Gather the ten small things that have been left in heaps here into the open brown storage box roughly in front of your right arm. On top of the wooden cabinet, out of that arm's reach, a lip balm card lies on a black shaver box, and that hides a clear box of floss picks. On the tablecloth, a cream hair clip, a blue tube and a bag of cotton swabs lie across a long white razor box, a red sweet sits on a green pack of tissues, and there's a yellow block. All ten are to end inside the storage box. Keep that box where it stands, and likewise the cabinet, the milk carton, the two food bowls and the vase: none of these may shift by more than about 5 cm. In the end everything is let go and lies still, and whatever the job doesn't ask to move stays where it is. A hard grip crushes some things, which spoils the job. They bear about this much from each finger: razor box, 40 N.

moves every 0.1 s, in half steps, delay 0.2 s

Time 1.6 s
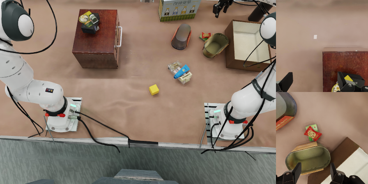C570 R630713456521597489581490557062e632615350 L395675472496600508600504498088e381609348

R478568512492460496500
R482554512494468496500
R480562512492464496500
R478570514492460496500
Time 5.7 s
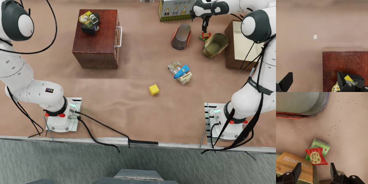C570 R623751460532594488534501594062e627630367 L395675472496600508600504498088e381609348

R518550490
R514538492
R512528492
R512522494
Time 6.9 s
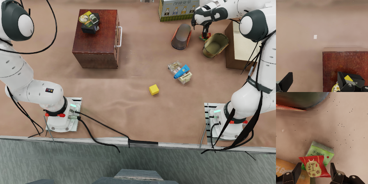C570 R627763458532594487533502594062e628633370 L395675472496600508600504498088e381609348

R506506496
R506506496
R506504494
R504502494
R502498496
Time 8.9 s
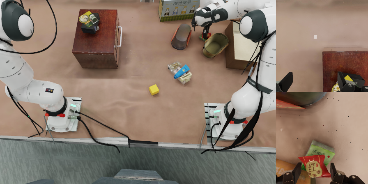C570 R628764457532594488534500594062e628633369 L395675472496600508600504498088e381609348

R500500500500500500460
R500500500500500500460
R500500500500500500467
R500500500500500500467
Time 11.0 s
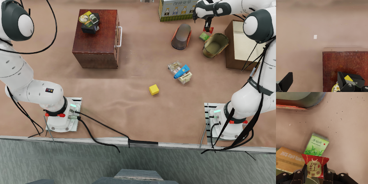C570 R627743459535593490532498595033e629625362 L395675472496600508600504498088e381609348

R589434444494490514490
R589458440496492520490
R579472443500492526490
R547486461502494524490
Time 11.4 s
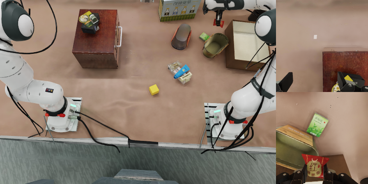C570 R640728454534594489528501596033e633617353 L395675472496600508600504498088e381609348

R545488463504494524490
R547490463506492526490
R557490461507490530490
R545490469506494524490
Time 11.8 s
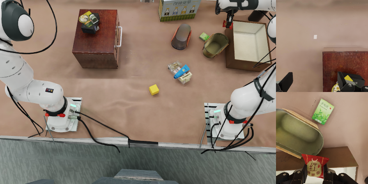C570 R650726448525596491525502597033e638611345 L395675472496600508600504498088e381609348

R551492469506494524490
R551498469508492526490
R561502465511490530490
R569518465511490528490
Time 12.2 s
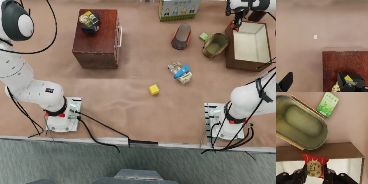C570 R660725443516599494522503597033e641608339 L395675472496600508600504498088e381609348

R571532465510492524490
R563544467510492522490
R544562477508492518490
R528576487506492512490
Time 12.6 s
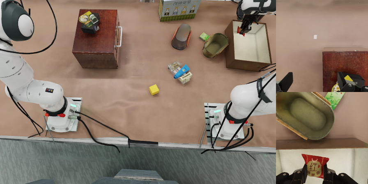C570 R672730436505600497518502598033e644607335 L395675472496600508600504498088e381609348

R518586498504492508490
R508598510504494506490
R504606518504496506490
R504604522504498506490
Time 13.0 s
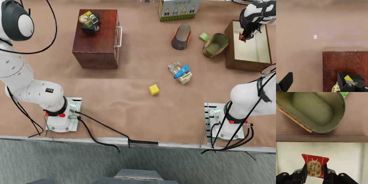C570 R676740431502600498515501599033e646608338 L395675472496600508600504498088e381609348

R504580522502498506490
R504568522502500506490
R504556524504500506490
R504548526504500506490
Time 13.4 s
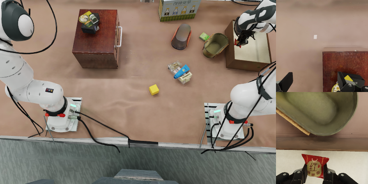C570 R675753431502600498514502599033e648612345 L395675472496600508600504498088e381609348

R506544524504498504490
R506540524504498504490
R506536524504498504490
R504532524504500504490
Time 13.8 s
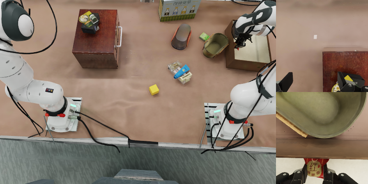C570 R676759431502600498515501599033e649614348 L395675472496600508600504498088e381609348

R504528524504500506490
R504526522504500506490
R504526520504500506490
R504524518
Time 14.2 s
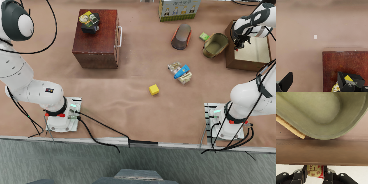C570 R676762431502600498515501599033e649615350 L395675472496600508600504498088e381609348

R502520520
R502516520
R502514520
R502512520
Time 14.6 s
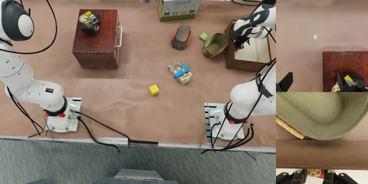C570 R676764431502600498515501599033e649616351 L395675472496600508600504498088e381609348

R502512520
R504510518
R504508516
R502504512
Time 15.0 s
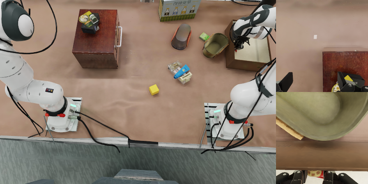C570 R676765432500600500515500599033e650617352 L395675472496600508600504498088e381609348

R500502508
hold
hold
R498498498
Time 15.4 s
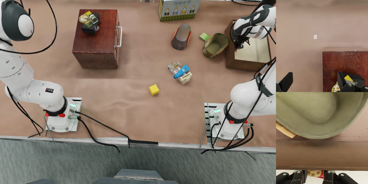C570 R676766434499600500515500599033e651618353 L395675472496600508600504498088e381609348

R500498496
R500498496
R500498496
R500498496
R500498496
R500498496
R500498496
R500498496
R500498496
R500498496
R500498496
R500498496
R498498496
R498498496498500498515
R498498496498500498515
R500498498498500498515
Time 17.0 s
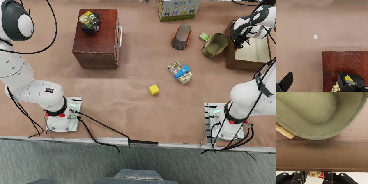C570 R676766434499600500514500599033e651618353 L395675472496600508600504498088e381609348

R500496498500500498510
hold
hold
hold
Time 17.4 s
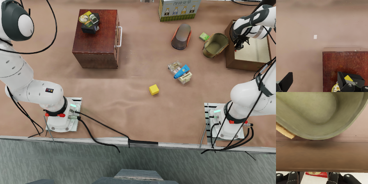C570 R676766433499600500514500599048e651618353 L395675472496600508600504498088e381609348

hold
hold
hold
hold
